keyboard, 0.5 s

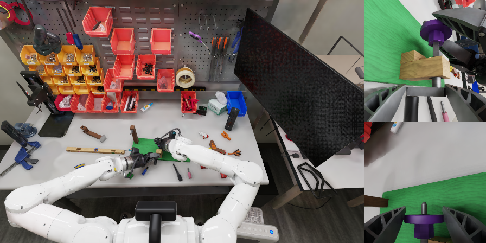R -101 977 601, -43 71 55, 84 54 -5, 48. L -118 990 513, 78 43 45, 50 -87 -3, 49. Camera 1046, 3 78 62, 100 -3 0

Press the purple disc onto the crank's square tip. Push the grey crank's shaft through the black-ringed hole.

R> a2 s10 x43 L> a1 w2 x43
